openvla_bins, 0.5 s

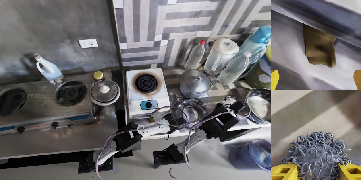R 624 132 1026, 34 -9 94, 87 42 -27, 38. L 139 232 955, -24 10 96, 86 -43 26, 93. Camera 978, -3 -53 -85

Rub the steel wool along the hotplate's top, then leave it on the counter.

128 128 128 128 128 128 76 128 128 128 128 128 128 255
